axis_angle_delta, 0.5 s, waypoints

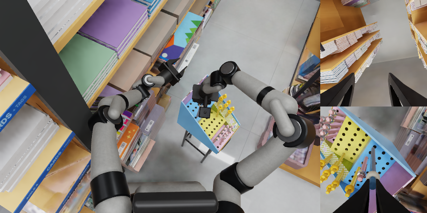R 427 -159 288, -2 0 -100, 14 99 0, 8. L 601 -78 325, 71 -70 -12, 69 64 33, 44. Camera -43 41 1259, 42 -2 -91, -2 -100 1

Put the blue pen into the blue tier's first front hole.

right position: 0.1 0.3 -1.4; rotation: 0.25 -0.96 0.14 0.5; gripper: 0.0
left position: 0.0 0.0 0.0; rotation: -0.26 0.17 -0.95 0.1; gripper: 4.5
